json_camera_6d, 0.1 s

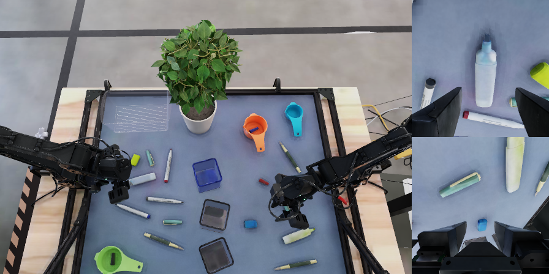R 230 245 969, -47 66 59, 10 70 -71, 47. L -261 136 1005, 32 29 90, -29 -87 39, 46. Camera 1035, 1 -41 -91
{"right": {"position": [0.230, 0.245, 0.969], "rotation": [0.878, 0.274, 0.392, 0.096, 0.703, -0.705], "gripper": 0.047}, "left": {"position": [-0.261, 0.136, 1.005], "rotation": [-0.902, 0.385, 0.194, -0.290, -0.875, 0.388], "gripper": 0.046}}

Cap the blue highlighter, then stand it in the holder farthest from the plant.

{"right": {"position": [0.226, 0.247, 0.969], "rotation": [0.863, 0.145, 0.483, 0.224, 0.748, -0.625], "gripper": 0.046}, "left": {"position": [-0.258, 0.140, 1.017], "rotation": [-0.900, 0.386, 0.202, -0.286, -0.873, 0.394], "gripper": 0.045}}
